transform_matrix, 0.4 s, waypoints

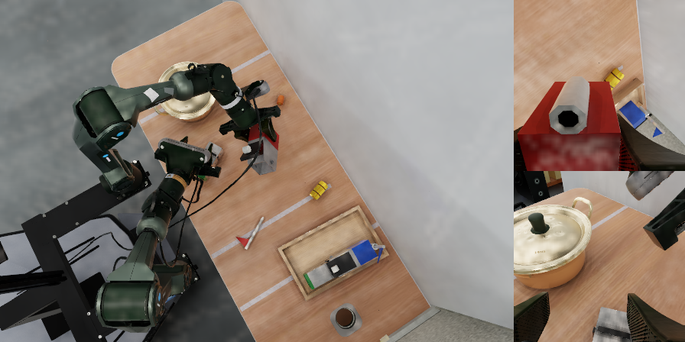R 214 111 117, 61 57 -55, 69 -73 0, 61. L 367 36 141, 25 -64 -73, 78 -31 54, 48. Camera 213 -201 1102, 10 18 -98, 87 -49 0
right matrix: 0.396 0.686 0.610 0.214 0.375 -0.727 0.574 0.111 0.838 0.001 -0.546 0.117; gripper: 0.061
left matrix: 0.570 0.784 0.246 0.367 0.703 -0.310 -0.640 0.036 -0.425 0.538 -0.728 0.141; gripper: 0.048

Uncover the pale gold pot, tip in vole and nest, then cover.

right matrix: 0.183 0.884 0.430 0.239 0.602 -0.447 0.662 0.177 0.777 0.138 -0.614 0.157; gripper: 0.051
left matrix: 0.606 0.607 0.514 0.405 0.718 -0.139 -0.683 0.061 -0.343 0.782 -0.520 0.271; gripper: 0.003
